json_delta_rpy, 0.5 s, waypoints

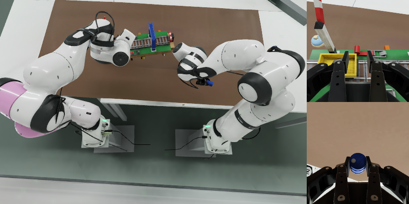R 283 -321 20, -24 -66 -71, 94 -34 0, 33. L 473 235 186, 80 18 -57, 22 -98 0, 36. Camera -195 18 1042, 30 1 -95, 5 -100 1

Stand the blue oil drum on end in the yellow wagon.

{"right": {"position": {"x": 1.8, "y": 3.7, "z": 56.9}, "rotation": {"roll": 0.3, "pitch": 0.1, "yaw": -0.1}, "grip": 0.00}, "left": {"position": {"x": 5.4, "y": 11.4, "z": 61.8}, "rotation": {"roll": -0.9, "pitch": 1.0, "yaw": 5.0}, "grip": 0.40}}
